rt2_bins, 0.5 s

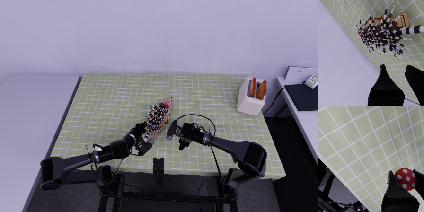R 206 -97 129, 28 -11 -95, 85 -44 30, 31. L 219 141 219, 75 -22 -62, -37 64 -67, 35. Camera -195 18 1016, 57 4 -82, 3 -100 -2

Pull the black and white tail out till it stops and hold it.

0 131 167 151 173 112 76 255 118 132 110 175 108 77 167
